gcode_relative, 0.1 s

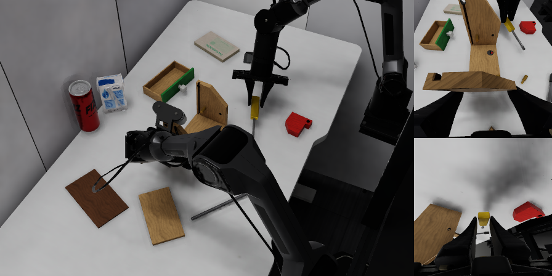R 303 -152 59, -9 44 -89, -92 -38 -10, 21. L 401 83 67, -3 -67 -74, -100 4 0, 88. Camera -14 731 1023, 30 -57 -77, -89 -46 0

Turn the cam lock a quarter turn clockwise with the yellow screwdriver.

T1 G91 G1 X-0.5 Y-5.3 Z-4.3 A1.2 B1.3 C-1.1 S6.2
T2 G91 G1 X0.0 Y0.0 Z0.0 A0.0 B0.0 C0.0 S81.4
